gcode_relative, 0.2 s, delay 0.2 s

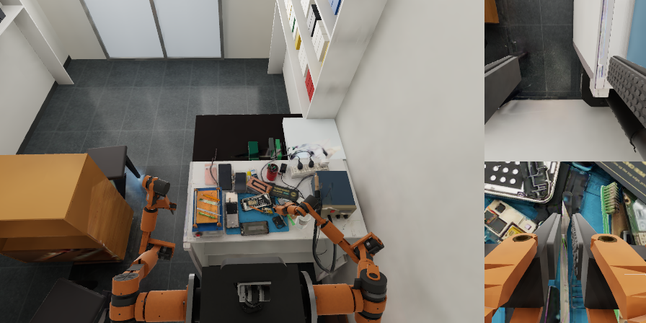R 536 -202 21, 47 20 -86, 39 -92 0, 9. L 456 392 161, 1 0 -100, -1 -100 0, 72. Camera -88 42 1437, 55 -3 -83, -4 -100 2

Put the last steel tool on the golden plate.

T1 G91 G1 X0.2 Y-0.1 Z8.2 A0.0 B0.0 C0.0 S5.8
